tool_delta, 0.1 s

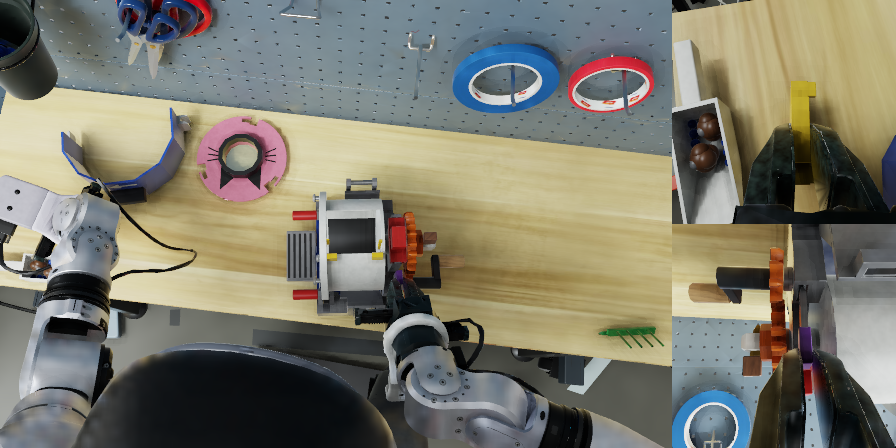R 72 669 88, -6 75 66, -100 -3 -6, 6. L -370 768 187, -60 77 20, 31 0 95, 10. Camera 811, 0 97 23, 100 0 0

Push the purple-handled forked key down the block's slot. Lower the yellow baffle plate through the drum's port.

R503501503500500500494 L500500500500500500490
